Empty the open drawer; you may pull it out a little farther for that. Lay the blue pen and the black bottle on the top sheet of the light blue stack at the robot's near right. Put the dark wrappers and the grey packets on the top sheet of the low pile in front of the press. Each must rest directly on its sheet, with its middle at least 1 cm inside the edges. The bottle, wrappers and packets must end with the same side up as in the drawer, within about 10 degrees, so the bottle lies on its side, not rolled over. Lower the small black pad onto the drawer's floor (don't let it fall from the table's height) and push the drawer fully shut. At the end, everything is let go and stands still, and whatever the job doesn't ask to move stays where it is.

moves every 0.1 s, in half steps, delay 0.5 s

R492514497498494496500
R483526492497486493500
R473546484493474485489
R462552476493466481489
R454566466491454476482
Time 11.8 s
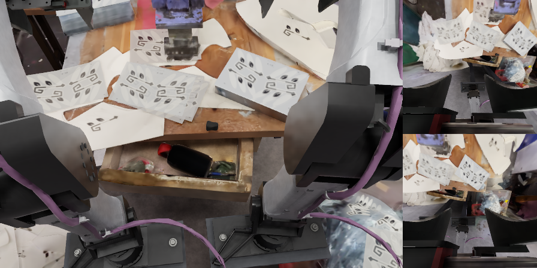C562 R536589351497588548599498511087 L449588342498589546600499508087

R448580464489446472488
R446592464488440470482
R446598464487436471488
R447598463487436473482
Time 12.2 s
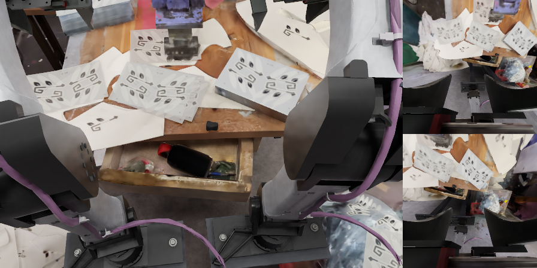C562 R533596350495591542598496520080 L449588342498589546600499508087

R446596464486434475488
R446596464487432477482
R445600466486432480488
R444608464483430482482
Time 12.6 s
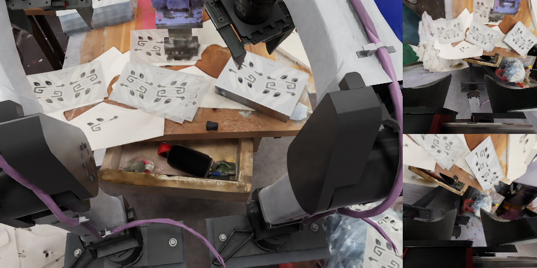C562 R522613344495595532586488549058 L449588342498589546600499508087

R444616464478430481488
R442622465478432486483
R441626463479434488489
R446630464481440491490
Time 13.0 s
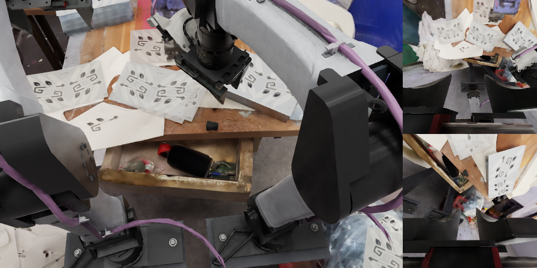C562 R511630337496598522561485578035 L449588342498589546600499508087

R446632465480446496500
R455632470483460497492
R461632472484468499500
R470620474488480499500
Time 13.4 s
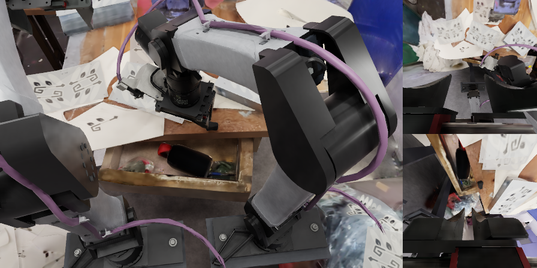C562 R501650333499599511527490596014 L449588342498589546600499508087

R476608478490488498500
R485580483493494499500
R489558485494496501500
R491530491
